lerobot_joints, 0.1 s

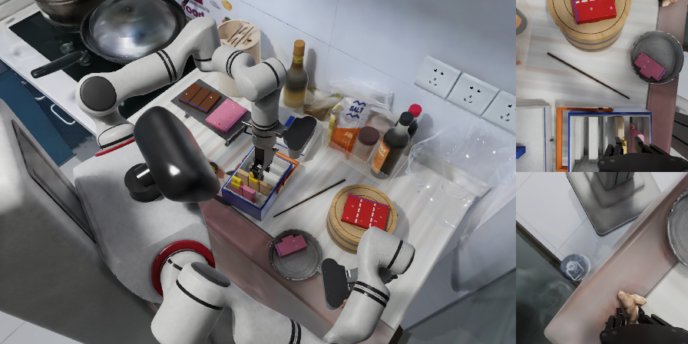R joints 36 81 -101 -86 -120 -102 55, 329 -309 16, 0 0 -100, 44 90 0, 24. L joints -84 -88 117 86 93 107 161, 285 55 142, -1 0 -100, -88 -47 1, 24. Camera 9 -397 978, 27 46 -84, 86 -50 0
{"right_j1.pos": 35.6, "right_j2.pos": 80.9, "right_j3.pos": -101.1, "right_j4.pos": -86.0, "right_j5.pos": -120.0, "right_j6.pos": -101.7, "right_j7.pos": 55.0, "right_grip.pos": 38, "left_j1.pos": -84.3, "left_j2.pos": -87.5, "left_j3.pos": 117.5, "left_j4.pos": 86.4, "left_j5.pos": 93.0, "left_j6.pos": 106.5, "left_j7.pos": 161.4, "left_grip.pos": 38}

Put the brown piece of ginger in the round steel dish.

{"right_j1.pos": 36.5, "right_j2.pos": 79.6, "right_j3.pos": -99.9, "right_j4.pos": -87.1, "right_j5.pos": -118.4, "right_j6.pos": -103.9, "right_j7.pos": 55.9, "right_grip.pos": 0, "left_j1.pos": -82.3, "left_j2.pos": -85.4, "left_j3.pos": 117.0, "left_j4.pos": 90.5, "left_j5.pos": 92.6, "left_j6.pos": 107.3, "left_j7.pos": 155.6, "left_grip.pos": 100}
